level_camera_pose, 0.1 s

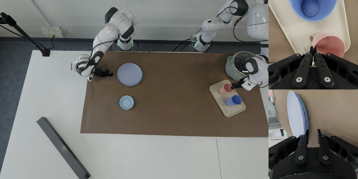R -213 1263 538, 82 58 5, -57 82 -3, 25. L 831 1202 391, -10 99 -1, -99 -10 -4, 4. Camera 1300, 0 95 30, 100 0 0
R447816384582558505443582497025 L708800348490599499401490496004

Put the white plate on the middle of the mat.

R447815385582557504443582497025 L708800348490599499401490496000
